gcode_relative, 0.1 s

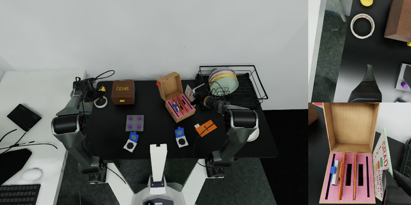R 402 -256 186, 70 30 -65, 44 -89 6, 3. L 388 333 213, 26 0 -97, 16 -99 4, 51. Camera -167 10 1078, 51 -2 -86, -5 -100 -1

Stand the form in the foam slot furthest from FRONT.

T1 G91 G1 X-0.6 Y0.5 Z-0.7 A0.0 B0.0 C0.0 S0.0
T2 G91 G1 X0.0 Y0.0 Z0.0 A0.0 B0.0 C0.0 S49.6
